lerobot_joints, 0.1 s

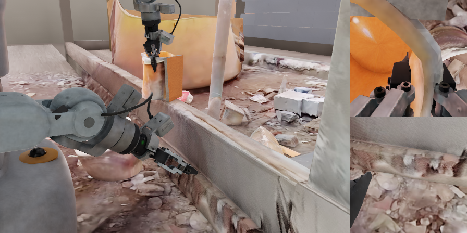R joints -87 68 24 116 19 -29 5, 422 -214 274, 80 13 -59, 16 -99 0, 92. L joints -68 -78 145 -84 -111 29 24, 556 289 418, 11 10 -99, -76 -64 -15, 13. Camera 128 -768 611, 41 85 -32, 90 -44 1
{"right_j1.pos": -87.1, "right_j2.pos": 68.0, "right_j3.pos": 24.1, "right_j4.pos": 115.6, "right_j5.pos": 18.5, "right_j6.pos": -29.3, "right_j7.pos": 5.3, "right_grip.pos": 100, "left_j1.pos": -67.8, "left_j2.pos": -77.9, "left_j3.pos": 145.0, "left_j4.pos": -83.9, "left_j5.pos": -111.2, "left_j6.pos": 28.7, "left_j7.pos": 23.8, "left_grip.pos": 15}

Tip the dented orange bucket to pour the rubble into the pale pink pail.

{"right_j1.pos": -87.1, "right_j2.pos": 68.0, "right_j3.pos": 24.1, "right_j4.pos": 115.6, "right_j5.pos": 18.5, "right_j6.pos": -29.3, "right_j7.pos": 5.3, "right_grip.pos": 100, "left_j1.pos": -68.5, "left_j2.pos": -78.0, "left_j3.pos": 145.3, "left_j4.pos": -83.9, "left_j5.pos": -111.1, "left_j6.pos": 28.5, "left_j7.pos": 22.5, "left_grip.pos": 60}
